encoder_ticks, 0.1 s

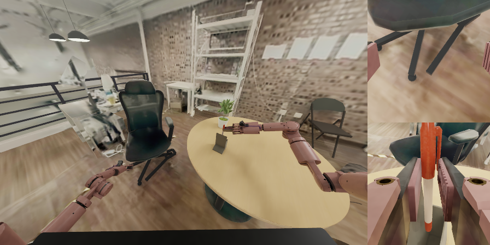R joints -66 53 108 -70 99 82 -76, 640 -298 200, 43 83 -35, 90 -40 15, 14. L joints -82 -98 95 -100 20 43 -26, 589 444 -107, 76 1 -65, 0 -100 -2, 81. Torso joints 0. Base. Camera 54 1 611, 86 -1 -52, -1 -100 0
1301,2646,3278,1250,3175,2981,1183,14,1117,934,3130,911,2275,2542,1757,81,0,0,0,2048

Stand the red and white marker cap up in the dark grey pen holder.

1297,2654,3275,1269,3174,2978,1157,0,1117,934,3130,911,2275,2542,1757,81,0,0,0,2048
